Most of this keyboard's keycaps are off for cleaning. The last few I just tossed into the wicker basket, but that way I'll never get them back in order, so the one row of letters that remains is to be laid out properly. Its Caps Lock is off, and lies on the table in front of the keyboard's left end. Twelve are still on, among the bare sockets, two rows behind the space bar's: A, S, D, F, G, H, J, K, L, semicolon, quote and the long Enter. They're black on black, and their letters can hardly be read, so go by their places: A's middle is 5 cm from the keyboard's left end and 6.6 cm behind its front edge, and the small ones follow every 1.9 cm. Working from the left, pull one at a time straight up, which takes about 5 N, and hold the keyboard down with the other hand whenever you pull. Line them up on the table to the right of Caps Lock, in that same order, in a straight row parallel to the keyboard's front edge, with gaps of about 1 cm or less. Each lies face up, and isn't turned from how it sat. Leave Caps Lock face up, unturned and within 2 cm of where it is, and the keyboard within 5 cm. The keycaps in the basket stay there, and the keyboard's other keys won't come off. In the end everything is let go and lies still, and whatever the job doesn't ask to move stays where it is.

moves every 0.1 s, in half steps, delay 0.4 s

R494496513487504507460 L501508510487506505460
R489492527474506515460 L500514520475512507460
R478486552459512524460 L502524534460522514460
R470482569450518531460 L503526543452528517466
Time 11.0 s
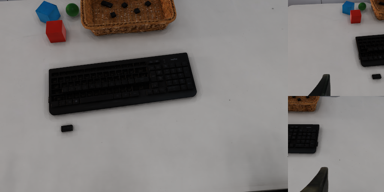C564 R579599286485554583599502516100 L429595271491551586599500510100

R460486588444524530460 L505530549449534521479
R451492599444528530470 L506532551449538521493
R439508614445534524486 L508534553453542521500
R434520624448538518500 L510536555456544519500
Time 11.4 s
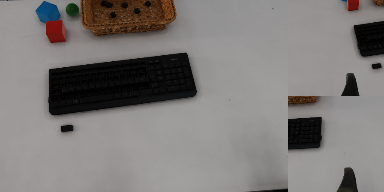C564 R577599291484566573599511511045 L429599275495563577600504503045

R420538626450540515500 L516538558458548519500
R414552625453542511500 L519540562460550518500
R407568617459542506500 L521542565462552516500
R404582608462540502500 L521544565464554516500
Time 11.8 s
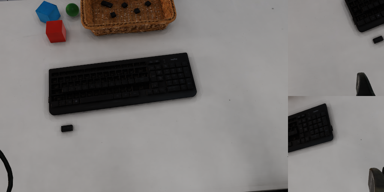C564 R569599306481585549596527489004 L429605282500583555597513480032

R401588596468540500500 L525548567468556515500
R402594588472540499500 L529550568470558515500
R401604576476540497500 L533554570472560513500
R400610568478540496500 L536554572477562512500
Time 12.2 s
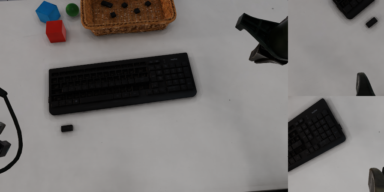C564 R554609326486596526589524461004 L432612291504595532586513451032

R399616557483538494500 L542554575481564510500
R400620549485538492500 L546556575483566508500
R409614536489536493500 L548550572487564507500
R417608527491534493500 L549546568491560505500
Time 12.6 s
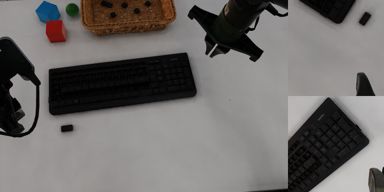C564 R537626339491599511578514439004 L437621302503599511565506425032

R438584517492526495500 L540534553496546504500
R454564513496520496500 L532526542498536502500
R477534510498512498500 L519514524498522502500
R491514507500508498500 L511506513500512502500
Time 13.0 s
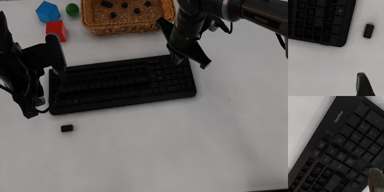C564 R521646346496600503564504424004 L444630314501600500535500406032

R499502506 L506502505
R502500504 L504502500
L504502500
L504502500
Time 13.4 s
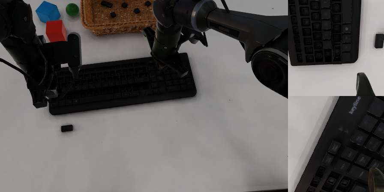C564 R513656347498600500556501417004 L448634320500600498518498402032

L504502500
hold
hold
hold
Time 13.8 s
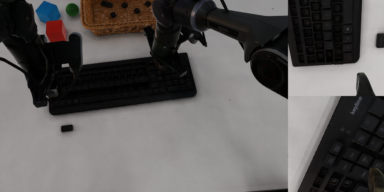C564 R513656348498600501555502417004 L448634320500600499517499401032

hold
R500512498 L497518512
R500524500 L491534523
R500534500 L485560541
R500538500 L480578554
R500540502 L478590558
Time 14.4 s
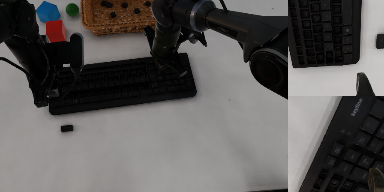C564 R513657348499600501555501416004 L449634320500600498516498401032

R500540502 L480592558
R500546502 L483584546
R500550502 L486574539
R502552502 L489556523
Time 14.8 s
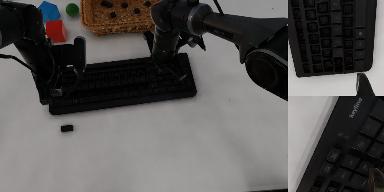C564 R513661347500600500555500417004 L447645326499600497515497401032

R502562502 L494542513
R502560502 L495522508
R502558502 L496510504
R502558502 L496502502
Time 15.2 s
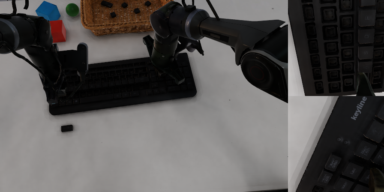C564 R513665347500600500555500417004 L445659333499600497514497401032

R502558502
R502558502
R502558502
R502558502
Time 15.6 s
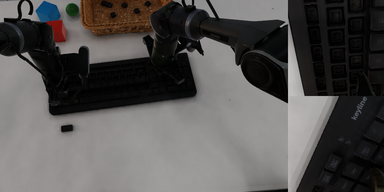C564 R513665347500600500555500417003 L445663334499600498514498401032

R502558502
R502558502
R502558502
R502558502
R502558502 L500502498
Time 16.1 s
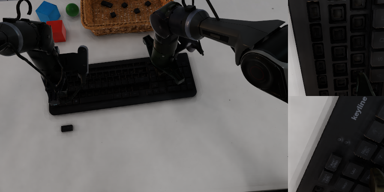C564 R513665347500600500555500417003 L444663334499600498515499401032

R502558502 L500504498
R502558502 L500506498
R502558502 L500508498
R502558502 L500510498
R502558502 L500512498
R502558502 L500512498
R502558502 L500510496
R502558502 L500510496
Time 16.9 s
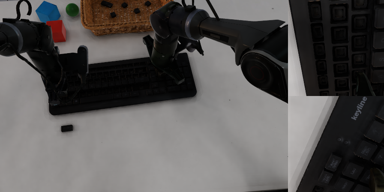C564 R513665347500600500555500416003 L444663334500600499515499401032

R502558502 L500510498
R502558502 L500510498
R502558502 L500510498
R502558502 L500512498
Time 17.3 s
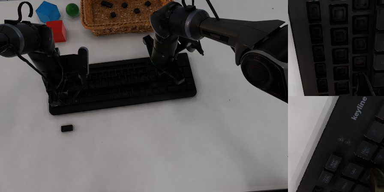C564 R513665347500600500555500416003 L444665334500600499515499401032

R502558502 L500500500
R502558502
R502558502
R502558502
R502558502 L500496500
R502558502 L502490498
R502558502 L502490500
R502558502 L502490502
R502558502 L502492502
R502558502 L502492502
R502558502 L502492500
R502558502 L502490502
R502558502 L502492502
R502558502 L502492502
R502558502 L500496500
R502558502
R502558502
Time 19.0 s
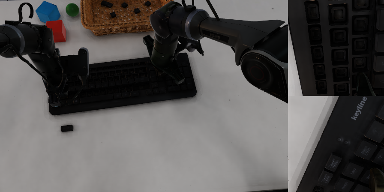C564 R513665347500600500555500416003 L444665334500600499515499401031

R502558502
R502558502
R502558502 L500500500498500500468
R502558502 L500500500500500500468
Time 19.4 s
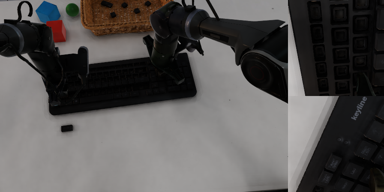C564 R513665347500600500555500416003 L444664335500600499515499401031

R502558502 L500500500500500500483
R502558502 L500500500500500500487
R502558502 L500500500500500500487
R502558502 L500500500500500500487
R502558502 L500478500
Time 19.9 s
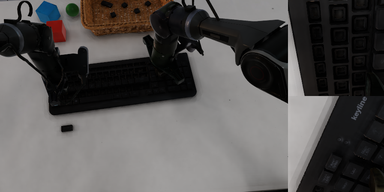C564 R513665347500600500555500416003 L444664334500600499515499401013

R502558502 L500456500
R502558502 L500460500
R502558502 L500470500
R502558502 L500490500
R502558502
R502558502
R502558502
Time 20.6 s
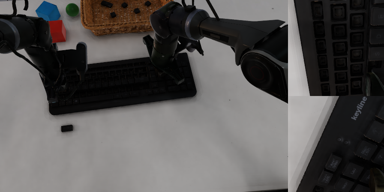C564 R513665347500600500555500416003 L444660335500600499515499401013

R502558502
R502558502
R502558502 L517498472
R502558502 L533500439
R502558502 L549512405
R502558502 L556524389
R502558502 L550540395
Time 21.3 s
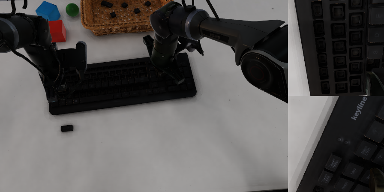C564 R513665347500600500555500416003 L444659334500600498515498401013

R502558502 L541552406
R502558502 L522550442
R502558502 L509544471
R502556502 L503532492
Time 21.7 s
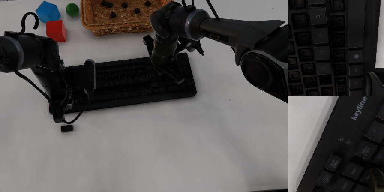C564 R513665347500600500555500416003 L451660318499600496515497401013

R502558502 L501528494
R502558502 L499522494
R502558502 L499516492
R502558502 L499514492
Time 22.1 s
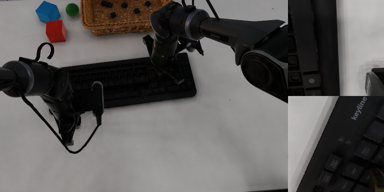C564 R513665347500600500555500416003 L455666309500600498516498401013

R502558502 L499512492
R502558502 L499512492
R502558502 L499512492
R502558502 L499510494
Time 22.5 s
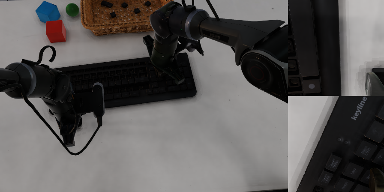C564 R513665347500600500555500416003 L455667310500600499516499401013

R502558502 L498506496
R502558502
R502558502
R502558502
R502558502
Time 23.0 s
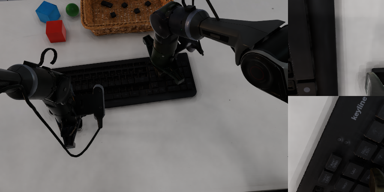C564 R513665347500600500555500416003 L455669309500600498516498401013

R502558502 L500486504500500500518
R502558502 L499472506500500500518
R502558502 L492452533500500498514
R502558502 L487436561
R502558502 L477440596
R502558502 L471452616
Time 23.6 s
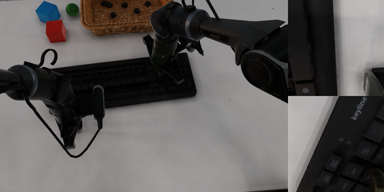C564 R513665347500600500555500416003 L455669308500600499516499401023

R502558502 L470478611
R502558502 L471498597
R502558502 L482514558
R502558502 L491522527
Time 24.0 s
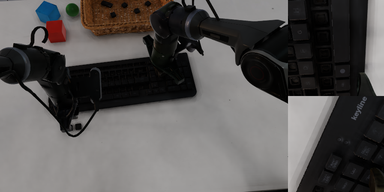C564 R513665347500600500555500416003 L453661320500600500515500401030

R502558502 L497520508
R502558502 L500514504
R502556502 L501504508
R502558502 L501498510
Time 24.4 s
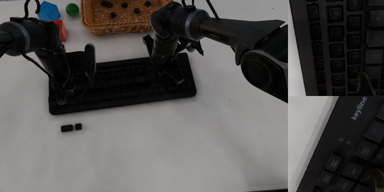C564 R513665347500600500555500416003 L449662334500600500516500401030

R502558502 L501494510
R502558502 L501494510
R502558502 L501496510
R502558502 L501494510
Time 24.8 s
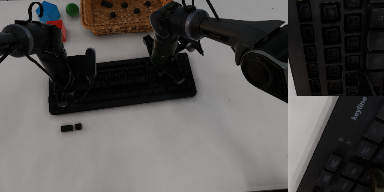C564 R513665347500600500555500416003 L448665333499600497515497401030

R502558502 L501496508
R502558502 L501496506
R502558502
R502558502
R502558502
R502558502
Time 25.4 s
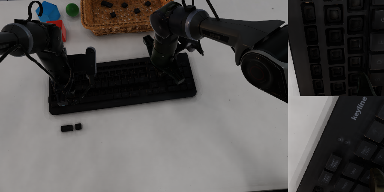C564 R513665347500600500555500416003 L449664334500600498515498401030

R502558502 L500500500500500500469
R502558502 L500500500500500500469
R502558502 L500500498500500500484
R502558500 L500500498500500500487
R502558500 L500500498500500502487
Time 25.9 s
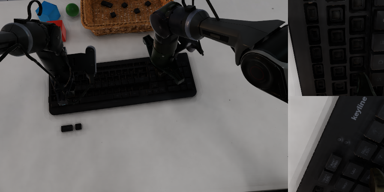C564 R513665347500600500555500416003 L449664335500600498515498401023

R502558500 L500500496498500502487
R502558500 L498478498
R504558500 L500456498
R502558500 L500458498
R502558500 L500464498
R502558500 L498482498
R502558500 L498492498
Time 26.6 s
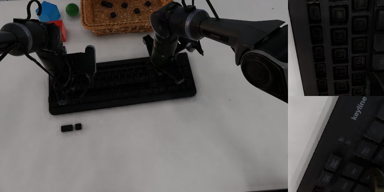C564 R513665347500600501555501416003 L449664335500600499515499401013

R502558500 L498494498
R502558500 L500494498
R502558500 L500494500
R502558500
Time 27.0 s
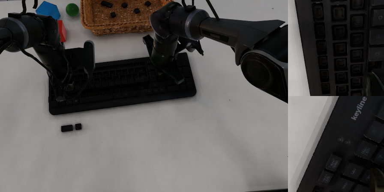C564 R513665347500600501555501416003 L449660335500600498515498401013

R502558500
R502558500
R502558500
R502558500 L517500470
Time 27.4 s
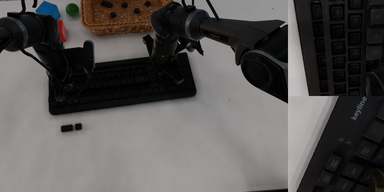C564 R513665347500600501555501416003 L449659335500600498516498401013

R502558500 L535502439
R502558500 L552512407
R502558500 L558524392
R504558500 L552540397
R502558500 L541552406
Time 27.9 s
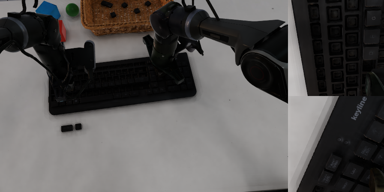C564 R513665347500600501555501416003 L450658332500600497516497401013

R502558500 L522550442
R502558500 L509544473
R502558500 L503532494
R502558500 L498528496
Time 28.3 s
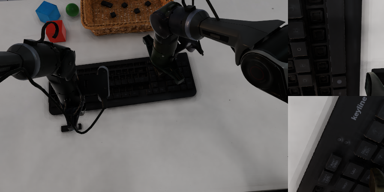C564 R513665347500600501555501416003 L459661315499600496515496401013

R502558502 L497522494
R502558500 L497516494
R504558500 L497514494
R502558500 L497512494
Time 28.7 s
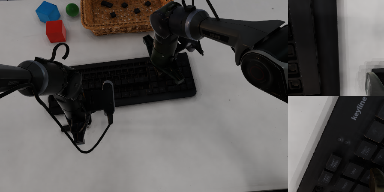C564 R513665347500600501555501416003 L461666310500600498516498401013

R502558500 L497512494
R502558500 L497512494
R502558500 L497510494
R502558500 L498506496
R502558500 L498504498
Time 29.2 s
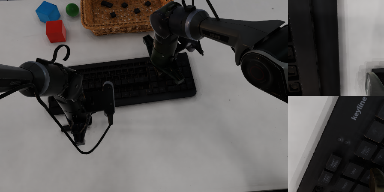C564 R513665347500600501555501416003 L461667310500600498516498401013

R502558500
R502558500
R502558500
R502558500 L500486504500500500518
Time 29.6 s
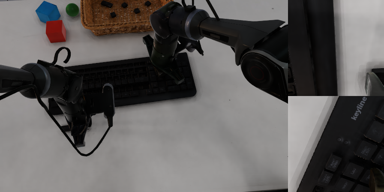C564 R513665347500600501555501416003 L461669309500600498516498401013

R502558500 L497472506500500500518
R502558500 L490452533502500500514
R502558502 L483434561
R502558500 L473440598
R502558500 L467452617
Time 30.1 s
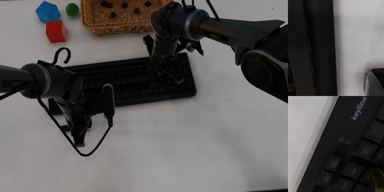C564 R513665347500600501555501416003 L461669309500600498516498401023

R502558500 L465478613
R504558500 L467498599
R504558500 L477514560
R502558500 L487522529
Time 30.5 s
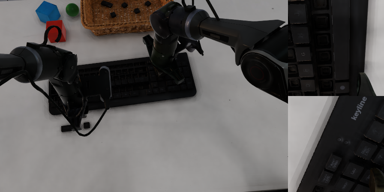C564 R513665347500600501555501416003 L459661321500600500516500401030

R502558500 L493520509
R502558500 L498514504
R502558500 L499504508
R502558500 L501498510
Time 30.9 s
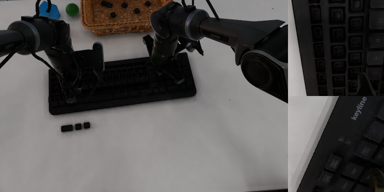C564 R513665347500600501555501416003 L454662336500600500517500401030

R502558500 L501494510
R502558500 L501494510
R502558500 L499494510
R502558500 L499494510
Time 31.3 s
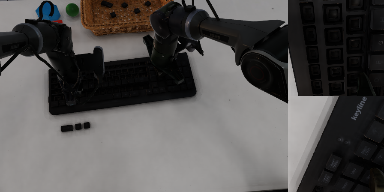C564 R513665347500600501555501416003 L453665335499600497516497401030

R502558500 L501494510
R504558502 L501494508
R502558500 L500496504
R502558500
R504558500
R504558500
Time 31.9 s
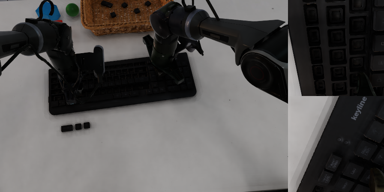C564 R513665347500600501555501416003 L454664336499600498515498401030

R502558500
R502558500 L500500498500500500469
R502558500 L500500500500500500469
R502558500 L500500500500500500484
R504558500 L500500498498500500487
R502558500 L500500500500500500487
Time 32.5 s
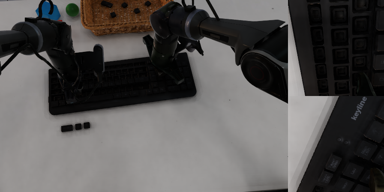C564 R513665348500600501555501416003 L453664336500600499515499401023

R502558500 L500500500500500498487
R504558500 L500478500
R504558500 L500456500
R502558500 L500458500
R502558500 L500464500
R504558500 L502480498
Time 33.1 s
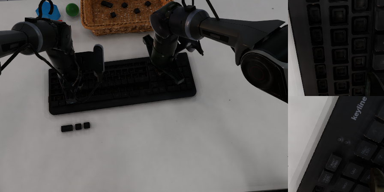C564 R513665348500600501555501416003 L453664336500600499515499401013

R504558500 L500494496
R504558500 L500494496
R502558500 L502494496
R502558500 L502496496
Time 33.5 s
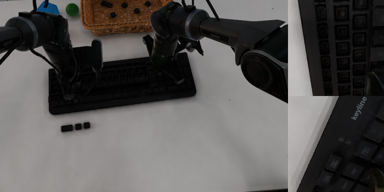C564 R513665348500600501555501416003 L453659337500600500515500401013

R504558500 L502496498
R504558500
R504558500
R502558500
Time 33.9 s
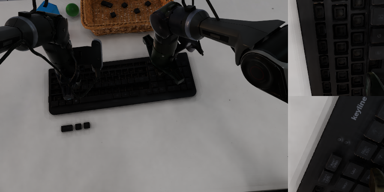C564 R513665348500600501555501416003 L453659336500600499515499401013

R502558500
R504558500 L519500470
R504558500 L539500438
R502558500 L557512404
R502558500 L567524389
R504558500 L558540394
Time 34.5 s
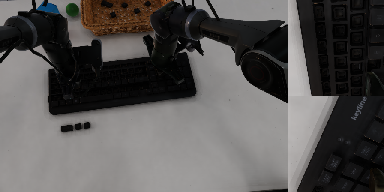C564 R513665348500600501555501416003 L454659336500600499515499401013

R504558500 L547550405
R502558500 L527550441
R502558500 L511544471
R504558500 L503532492
